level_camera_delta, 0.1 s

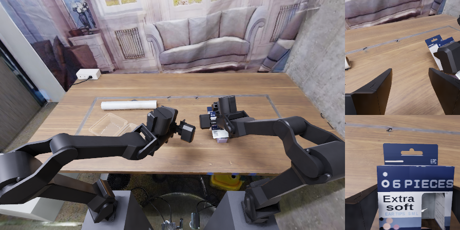R 196 561 516, -2 63 77, 100 -5 6, 72. L 10 482 439, 43 37 82, 89 -1 -46, 48. Camera 631, -2 72 69, 100 2 0

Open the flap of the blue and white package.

R499496521502500500459 L500500500500500500495
